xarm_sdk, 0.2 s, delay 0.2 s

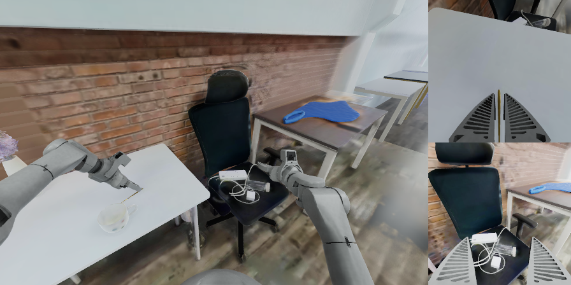R 535 -236 130, 91 0 -42, 0 -100 0, 119. L 478 409 28, 41 -29 -87, -58 -82 0, 18. Base. Camera -120 27 637, 86 2 -51, 2 -100 0
right.set_servo_cartesian([534.6, -235.6, 130.2, -179.6, -64.9, -0.6])
right.set_gripper_position(845)
left.set_servo_cartesian([477.8, 408.6, 27.6, -179.8, -30.0, -35.4])
left.set_gripper_position(130)
base.move(0.0, 0.0, 0.0)

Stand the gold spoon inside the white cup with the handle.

right.set_servo_cartesian([534.6, -235.6, 130.2, -179.5, -64.9, -0.7])
right.set_gripper_position(844)
left.set_servo_cartesian([479.4, 407.4, 19.8, -179.8, -30.0, -35.4])
left.set_gripper_position(131)
